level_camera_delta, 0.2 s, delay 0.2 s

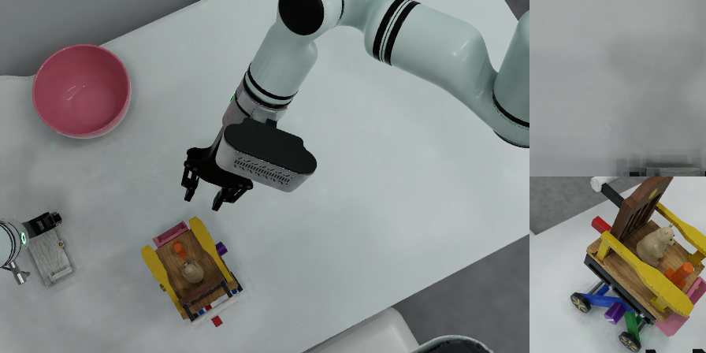R -78 804 169, -40 83 -40, -91 -31 27, 32. L -342 922 139, -13 97 22, 87 0 49, 55. Camera 949, 0 97 23, 100 0 0

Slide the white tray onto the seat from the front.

R500500500500500500499 L500510504500500500501
